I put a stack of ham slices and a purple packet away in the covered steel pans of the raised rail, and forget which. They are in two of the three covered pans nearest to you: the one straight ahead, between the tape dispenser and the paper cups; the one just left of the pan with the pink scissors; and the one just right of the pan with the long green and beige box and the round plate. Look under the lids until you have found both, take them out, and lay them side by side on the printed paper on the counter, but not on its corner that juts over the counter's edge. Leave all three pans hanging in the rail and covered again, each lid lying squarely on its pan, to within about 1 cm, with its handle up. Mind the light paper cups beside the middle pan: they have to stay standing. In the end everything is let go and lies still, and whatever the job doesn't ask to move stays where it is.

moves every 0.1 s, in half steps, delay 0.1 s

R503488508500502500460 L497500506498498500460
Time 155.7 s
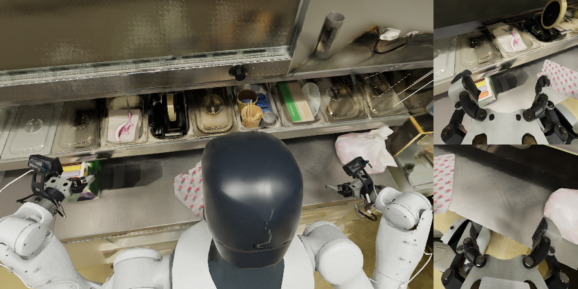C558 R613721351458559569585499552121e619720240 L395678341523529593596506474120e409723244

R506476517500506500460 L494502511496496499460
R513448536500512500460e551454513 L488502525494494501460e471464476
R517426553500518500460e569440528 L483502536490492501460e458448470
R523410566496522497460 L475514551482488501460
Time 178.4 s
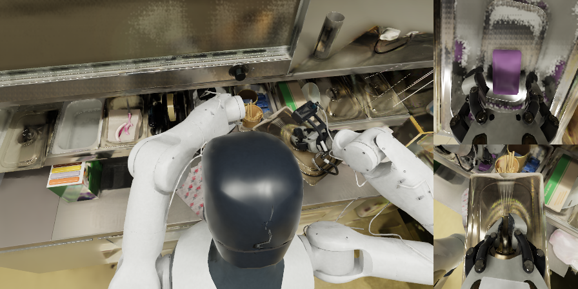C558 R563675365454567559579501561009e642648264 L501706407482585549595502530082e471625312

L500504498498500498460
L500500500498500498460
L502500498500500500460
L502500498500500500460
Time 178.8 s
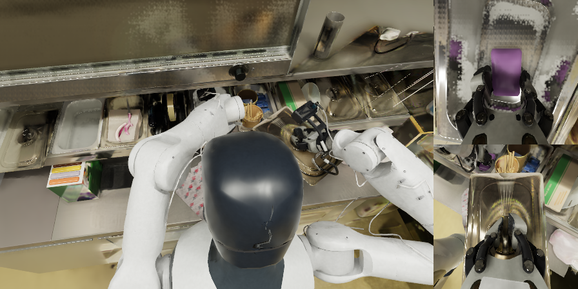C558 R563675365454567559579501561009e642648264 L501707407483586549595502530056e471625313

L502500498500500500460
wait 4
L500488498504500501490
L500474498508500503490
L499442496515502506490
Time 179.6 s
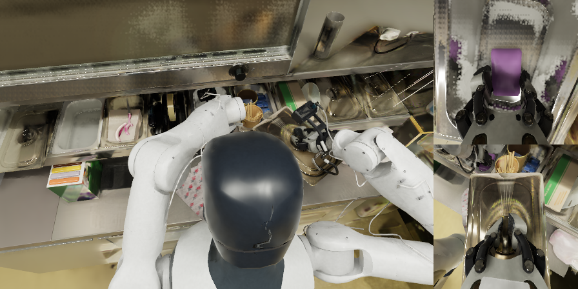C558 R563675365454567559579501561009e642648264 L501706406482585550595502530056e471624311

L499418492523504507490
L503408480525512506490
L504408468525518506490
L506426444518520505490e484436417
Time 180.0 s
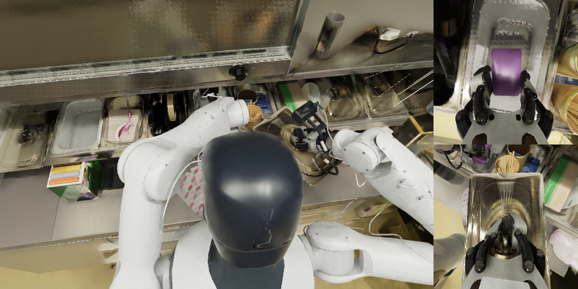C558 R563675365454567559579501561009e642648264 L502691403482575563597502525056e469615302

L511446423510520503490e482442411
L496466396502522502490
L489480377494524499490
L471500377488522498490
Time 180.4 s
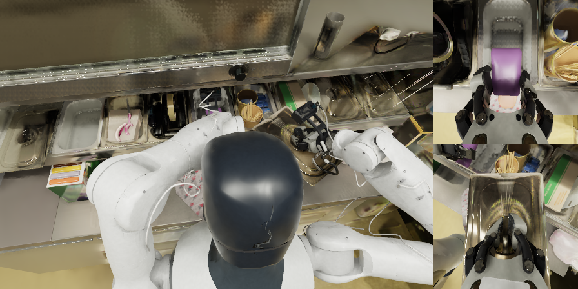C558 R563675365454567559579501561009e642648264 L502682385491573568599503510056e462604286

L462510384486520498490
L455536401484516500490e434488440
L455556419486514500490
L450590440486510500490
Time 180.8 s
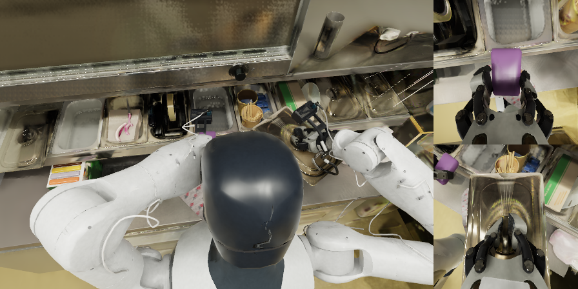C558 R563675365454567559579501561009e642648264 L495687362500580561600503496056e448600273

L450610456484508500490
L450628469482504499490
L452632479486502500490
L463638487490502501490
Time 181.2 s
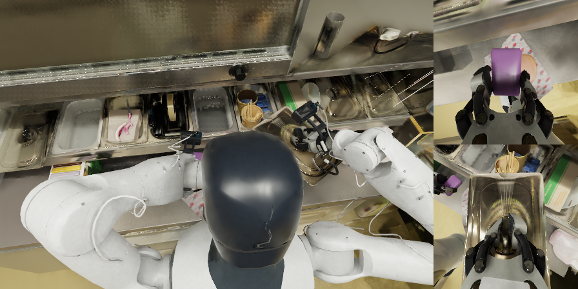C558 R563675365454567559579501561009e642648264 L485709355504585553599502490056e443603279

L473640490492502501490e500556617
L484620496496500499490e501560607
L492600497
L498574502500500500490
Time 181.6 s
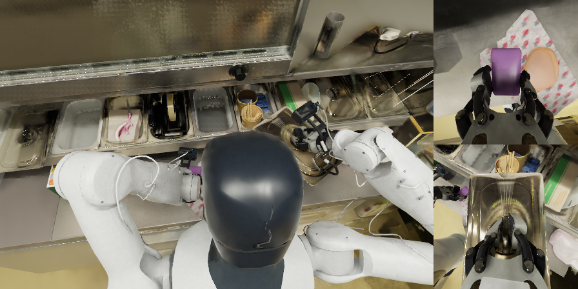C558 R563675365454567559579501561009e642648264 L481734354504586551599502489056e444612299

L498558502
L500550502
L500550500
L500544500
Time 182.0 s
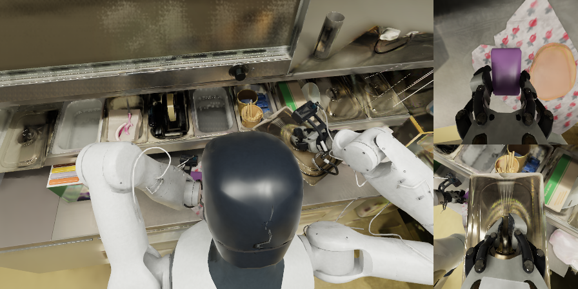C558 R563675365454567559579501561009e642648264 L480746354504586551599502489056e446620309

L500536500e496534528
L500518502500500498516e492520517
L500506502500498498516
L499502504500498500514
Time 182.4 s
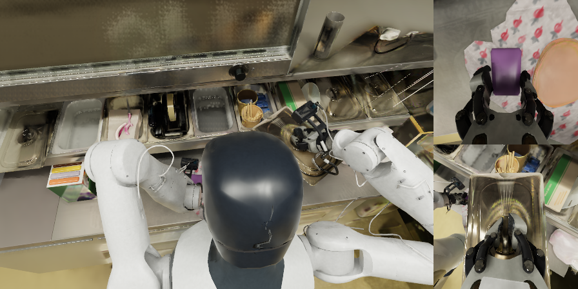C558 R563675365454567559579501561009e642648264 L481752354504586551599502489062e447625314

hold
hold
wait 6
R486502500 L501486496
R474502498 L501474494
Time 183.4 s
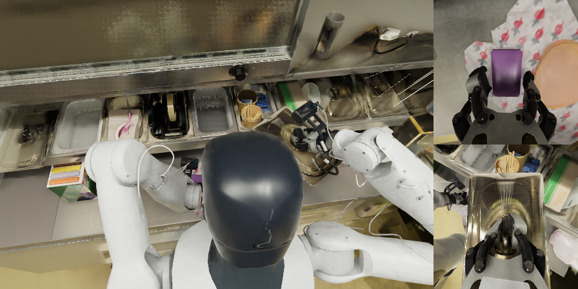C558 R562675365454566559580501560009e641647265 L480751354504586551599502489071e446624313

R442508496498504500491 L497444492
R416510494498508498491 L492420487502502498500
R394518491499506496491 L467406493502506498489
R386520490499506496491e437406558 L442402498500508500489
